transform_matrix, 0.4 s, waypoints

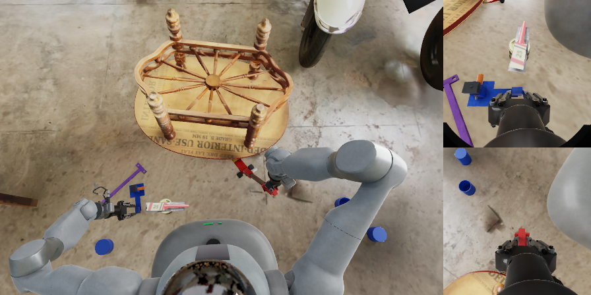R 333 -267 250, -17 -11 -98, -56 83 1, 20. L 268 402 28, 8 -49 -87, -98 -17 0, 30. Camera 149 -5 1426, 31 -3 -95, -1 -100 2
right matrix: -0.810 -0.561 -0.173 0.333 -0.550 0.828 -0.110 -0.267 0.205 0.006 -0.979 0.250; gripper: 0.020
left matrix: 0.152 -0.985 0.082 0.268 -0.853 -0.173 -0.493 0.402 0.499 0.005 -0.866 0.028; gripper: 0.030

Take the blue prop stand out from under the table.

right matrix: -0.809 -0.561 -0.174 0.293 -0.549 0.828 -0.115 -0.297 0.209 0.002 -0.978 0.250; gripper: 0.008
left matrix: 0.151 -0.985 0.080 0.268 -0.851 -0.171 -0.496 0.402 0.502 0.007 -0.865 0.027; gripper: 0.040
